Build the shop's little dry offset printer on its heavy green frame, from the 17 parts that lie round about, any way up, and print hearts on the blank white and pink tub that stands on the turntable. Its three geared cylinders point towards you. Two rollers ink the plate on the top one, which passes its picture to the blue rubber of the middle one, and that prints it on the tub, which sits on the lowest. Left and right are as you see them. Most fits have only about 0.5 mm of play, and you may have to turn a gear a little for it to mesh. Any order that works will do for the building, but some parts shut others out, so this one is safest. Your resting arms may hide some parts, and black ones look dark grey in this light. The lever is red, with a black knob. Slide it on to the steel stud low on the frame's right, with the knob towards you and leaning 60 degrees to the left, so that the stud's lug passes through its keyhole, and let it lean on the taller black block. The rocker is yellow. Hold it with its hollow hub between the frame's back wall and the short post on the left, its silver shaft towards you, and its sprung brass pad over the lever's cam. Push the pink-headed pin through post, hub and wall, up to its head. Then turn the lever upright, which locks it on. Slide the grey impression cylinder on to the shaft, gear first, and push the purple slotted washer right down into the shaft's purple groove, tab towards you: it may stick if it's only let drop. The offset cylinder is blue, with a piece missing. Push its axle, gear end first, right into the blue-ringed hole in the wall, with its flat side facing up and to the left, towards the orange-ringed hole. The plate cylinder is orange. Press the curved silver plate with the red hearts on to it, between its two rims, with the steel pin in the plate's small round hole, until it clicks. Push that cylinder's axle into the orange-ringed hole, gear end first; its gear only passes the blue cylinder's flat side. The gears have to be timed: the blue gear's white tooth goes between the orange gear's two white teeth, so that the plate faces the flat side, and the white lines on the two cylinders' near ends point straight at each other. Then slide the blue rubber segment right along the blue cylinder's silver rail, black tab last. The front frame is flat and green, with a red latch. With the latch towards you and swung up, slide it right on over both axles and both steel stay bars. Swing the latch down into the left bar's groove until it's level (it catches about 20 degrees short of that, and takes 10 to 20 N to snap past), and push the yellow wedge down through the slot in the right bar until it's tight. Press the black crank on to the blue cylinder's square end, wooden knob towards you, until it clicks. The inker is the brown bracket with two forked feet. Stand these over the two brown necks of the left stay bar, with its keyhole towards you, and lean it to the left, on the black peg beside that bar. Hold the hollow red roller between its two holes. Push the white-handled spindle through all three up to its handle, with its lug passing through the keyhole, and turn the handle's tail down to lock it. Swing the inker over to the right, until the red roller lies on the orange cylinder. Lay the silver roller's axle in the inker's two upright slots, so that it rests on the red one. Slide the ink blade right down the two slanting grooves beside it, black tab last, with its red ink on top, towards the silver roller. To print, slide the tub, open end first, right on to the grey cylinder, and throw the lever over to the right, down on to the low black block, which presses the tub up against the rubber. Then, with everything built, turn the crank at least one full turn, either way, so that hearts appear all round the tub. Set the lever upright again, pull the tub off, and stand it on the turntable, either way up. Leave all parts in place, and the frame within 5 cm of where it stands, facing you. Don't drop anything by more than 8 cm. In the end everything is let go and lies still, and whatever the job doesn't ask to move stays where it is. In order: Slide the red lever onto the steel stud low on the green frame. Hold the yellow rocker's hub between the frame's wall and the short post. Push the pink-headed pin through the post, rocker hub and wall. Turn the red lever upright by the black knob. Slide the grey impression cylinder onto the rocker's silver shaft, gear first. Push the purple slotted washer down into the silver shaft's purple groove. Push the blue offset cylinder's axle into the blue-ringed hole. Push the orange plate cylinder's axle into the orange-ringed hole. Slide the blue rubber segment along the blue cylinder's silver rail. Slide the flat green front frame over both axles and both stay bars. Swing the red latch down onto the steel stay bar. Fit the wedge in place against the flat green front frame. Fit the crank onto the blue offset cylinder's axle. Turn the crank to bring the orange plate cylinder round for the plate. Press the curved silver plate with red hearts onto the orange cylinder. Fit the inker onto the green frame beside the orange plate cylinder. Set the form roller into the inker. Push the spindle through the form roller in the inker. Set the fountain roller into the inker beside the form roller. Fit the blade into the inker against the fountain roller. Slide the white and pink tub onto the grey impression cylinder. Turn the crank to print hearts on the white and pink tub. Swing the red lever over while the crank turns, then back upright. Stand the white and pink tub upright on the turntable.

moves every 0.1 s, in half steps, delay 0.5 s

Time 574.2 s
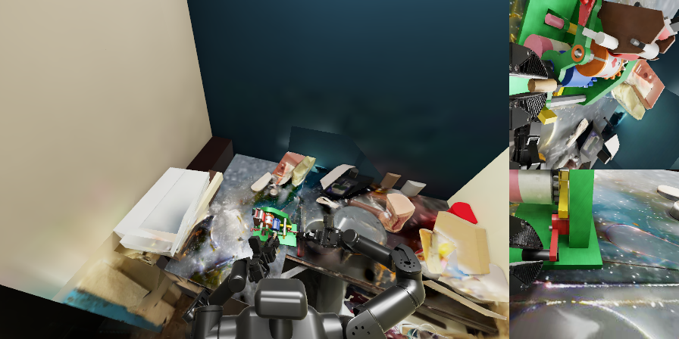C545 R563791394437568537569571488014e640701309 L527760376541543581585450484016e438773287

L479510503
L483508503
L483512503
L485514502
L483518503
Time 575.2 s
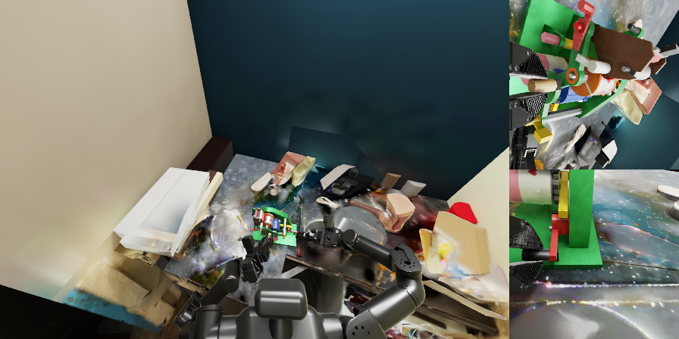C545 R563791394437568537569571488014e640701309 L519762377541542581585450484016e431771283

L496522500
L500520500
L500522500
L502518499
L504516500
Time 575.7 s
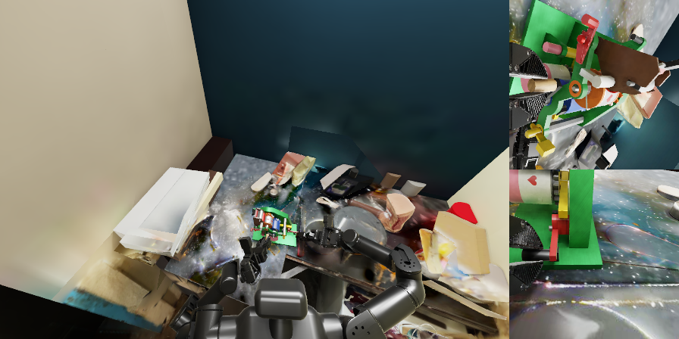C545 R563791394437568537569571488014e640701309 L517766378540543581585450484016e428770280

L506518499
L509520499
L509514499
L511512498
L511514498
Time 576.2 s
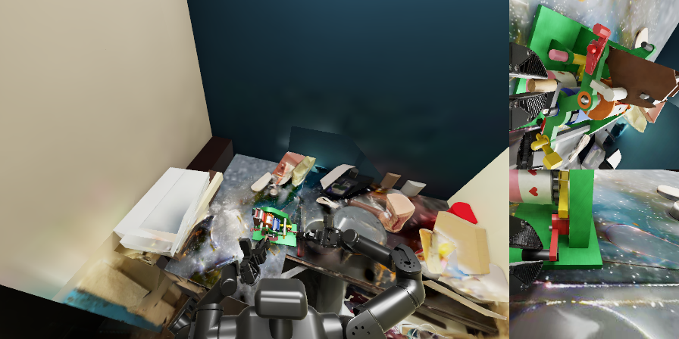C545 R563791394437568537569571488014e640701309 L516770378540543581585451484016e428770278

L513514499
L511512498
L513510499
L517510497
L520510498
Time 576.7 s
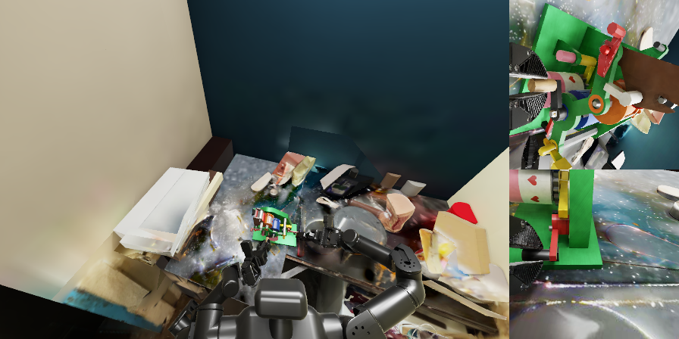C545 R563791394437568537569571488014e640701309 L518775378540543581585451484016e429771276

L515508498
L515504498
L518504499
L521504497
L517502497
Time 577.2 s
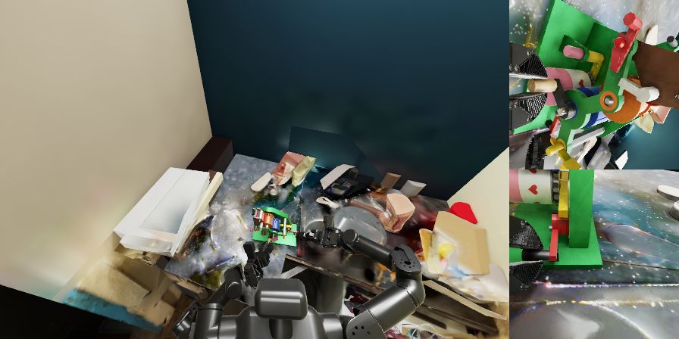C545 R563791394437568537569571488014e640701309 L521778377540543581585450484016e431772275

L517498497
L520498498
L521496497
L518496499
L518492499
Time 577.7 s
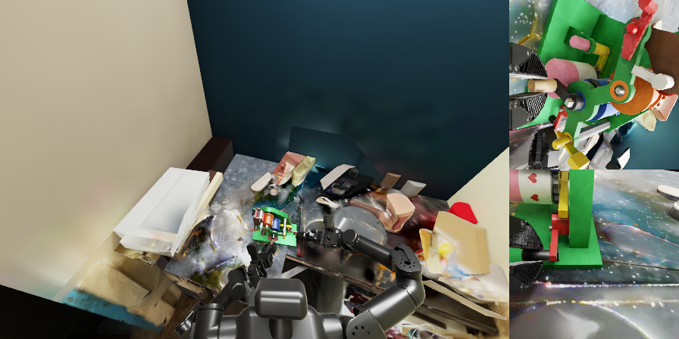C545 R563791394437568537569571488014e640701309 L525779376540543581585450484016e435774276

L518490499
L518488499
L515490498
L513488499
L515484498
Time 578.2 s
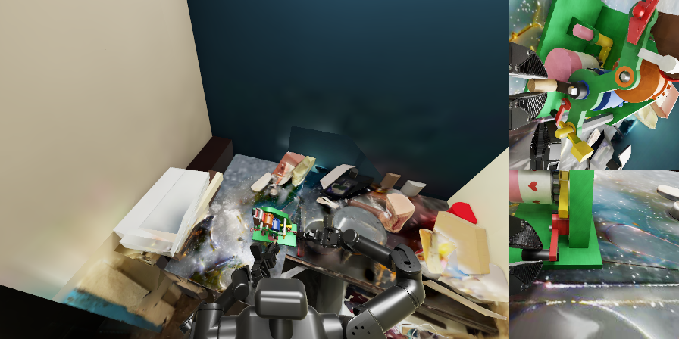C545 R563791394437568537569571488014e640701309 L529778376540543581585450484016e438775277

L517480497
L515480498
L511480498
L509476499
L509472499e499496522
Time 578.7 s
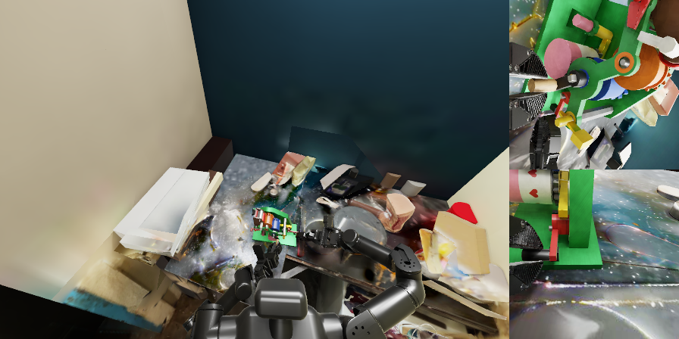C545 R563791394437568537569571488014e640701309 L532776375539544581586451485016e441776278

L509474499e497496523
L504476500
L500474500
L500472500
L498474501
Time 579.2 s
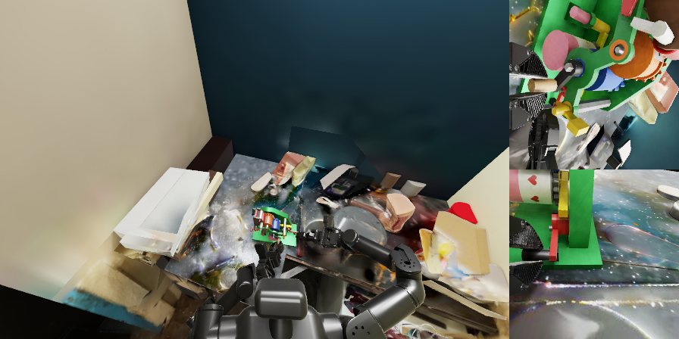C545 R563791394437568537569571488014e640701309 L534772375540544580585450485016e443776281

L497478502
L492476502
L490476503e486492520
L490478503e485492518
L488482503
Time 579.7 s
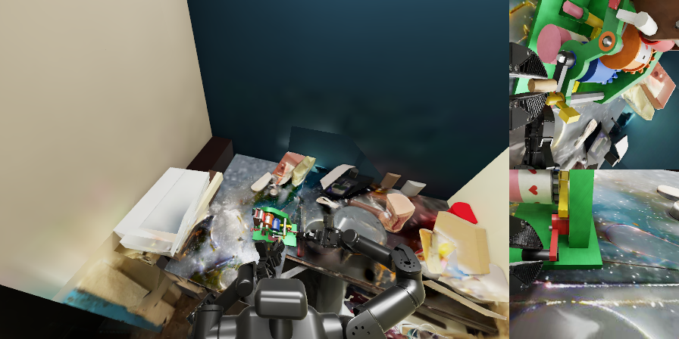C545 R563791394437568537569571488014e640701309 L535767375540544580585450485016e443775285

L486482504
L484484505
L486486504
L481488504
L480490505
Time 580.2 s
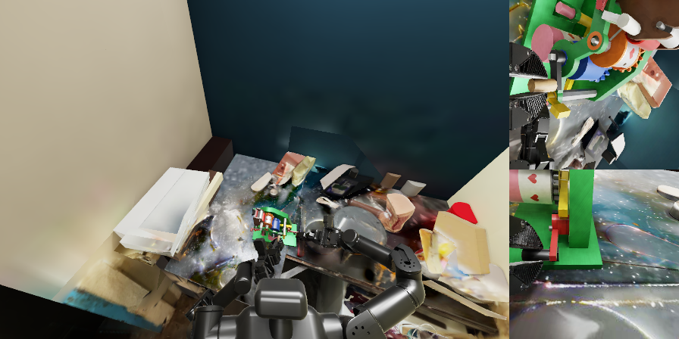C545 R563791394437568537569571488014e640701309 L533763375541544580585450484016e441774287

L480492505
L481494504
L481496504
L484498505
L486500504
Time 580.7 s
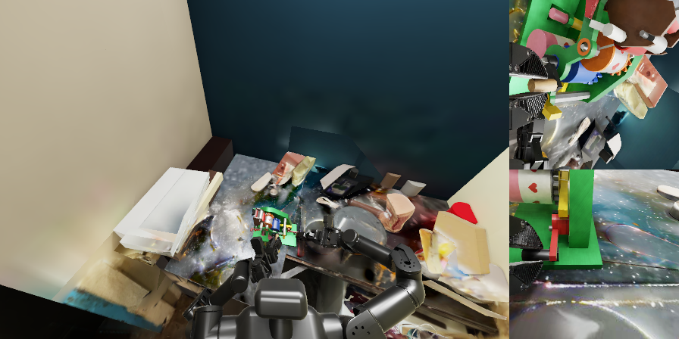C545 R563791394437568537569571488014e640701309 L529760375541543580585449484016e439773288

L486502504
L486502504
L486502504
L490502503
L490502503
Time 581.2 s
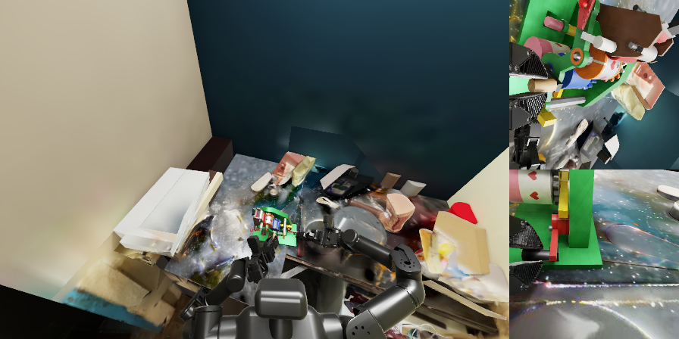C545 R563791394437568537569571488014e640701309 L526760376541543581585450484016e435772288

L490504503
L489504502
L489506502
L492506502
L492506502
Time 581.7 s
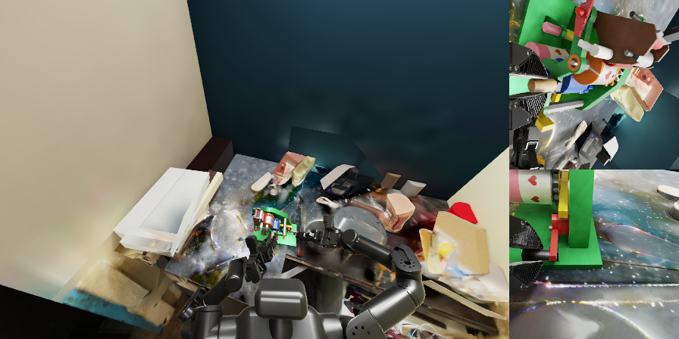C545 R563791394437568537569571488014e640701309 L524760376541543581585450484016e433771287

L492506502
L490506503
L489506502
L489508502
L494506501
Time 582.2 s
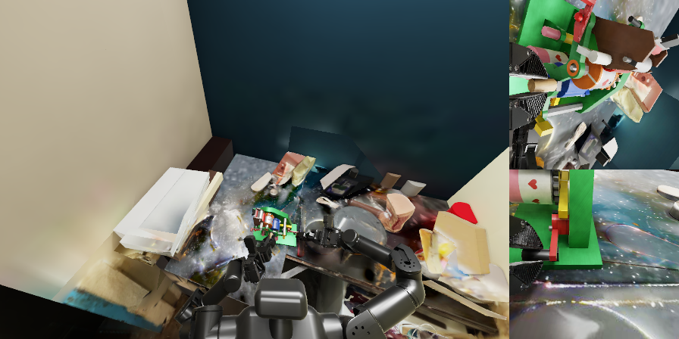C545 R563791394437568537569571488014e640701309 L522760377541543581585450484016e432771286

L498504501
hold
hold
hold
R497496499
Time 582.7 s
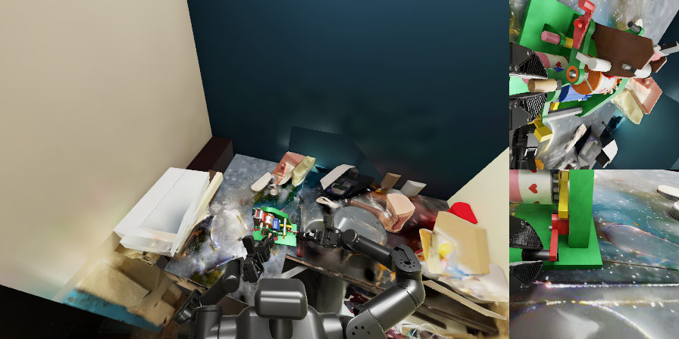C545 R563791394437568537569571488014e640701309 L520761377540543581585450484016e430770286

R497492499
R497486499
R497480499
R493476500
R491474501
R492474502
R489474502
R488474503
